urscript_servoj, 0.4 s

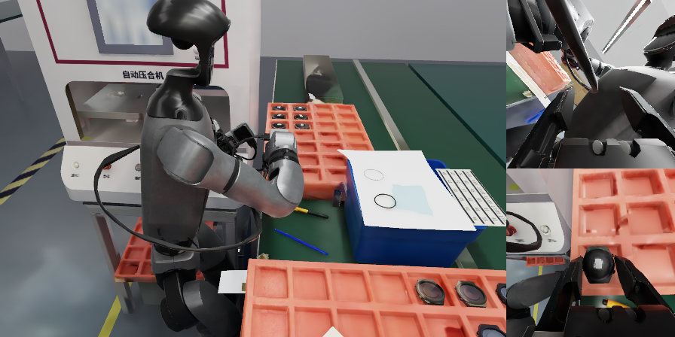R joints -67 -11 55 -3 62 62 -9, 230 141 73, 15 66 -73, 97 -23 -1, 44. L joints 24 44 11 -28 -74 49 -77, 96 82 182, 9 -92 39, -52 29 80, 62. Camera 33 -637 606, 14 82 -55, 99 -16 0
servoj([-1.1763, -0.1838, 0.9602, -0.0448, 1.0803, 1.0810, -0.1526]) # right
rq_move(114) # right
servoj([0.4275, 0.7595, 0.1957, -0.4916, -1.2887, 0.8605, -1.3450]) # left
rq_move(55) # left

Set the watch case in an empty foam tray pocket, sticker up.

servoj([-1.1631, -0.1859, 0.9977, -0.0224, 1.0422, 1.0382, -0.1220]) # right
rq_move(167) # right
